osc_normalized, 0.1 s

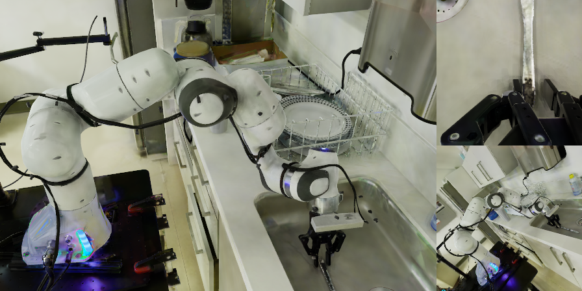R 648 -148 -126, -6 -40 -91, -99 12 1, 33. Camera 157 -775 848, 21 77 -60, 96 -26 0

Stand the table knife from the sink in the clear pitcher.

[0.000, 0.000, 0.000, 0.000, 0.000, 0.000, 0.25]
